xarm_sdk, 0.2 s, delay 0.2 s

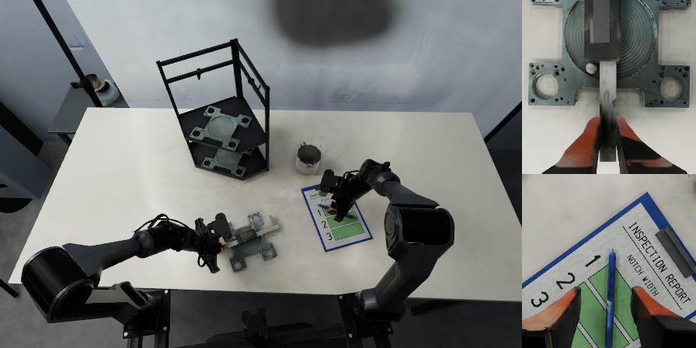R 311 -245 52, 7 27 -96, 93 -36 -4, 49. L 174 111 28, 13 -33 -94, -92 -39 1, 14. Camera -102 -38 920, 52 2 -86, 2 -100 -2
right.set_servo_cartesian([310.6, -245.2, 52.2, -177.8, -16.1, 68.4])
right.set_gripper_position(420)
left.set_servo_cartesian([174.0, 111.5, 27.8, 179.5, -20.6, -66.8])
left.set_gripper_position(120)

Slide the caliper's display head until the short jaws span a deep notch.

right.set_servo_cartesian([312.0, -251.7, 55.7, -179.1, -15.6, 67.8])
right.set_gripper_position(426)
left.set_servo_cartesian([175.7, 111.5, 16.9, 180.2, -21.4, -67.5])
left.set_gripper_position(0)
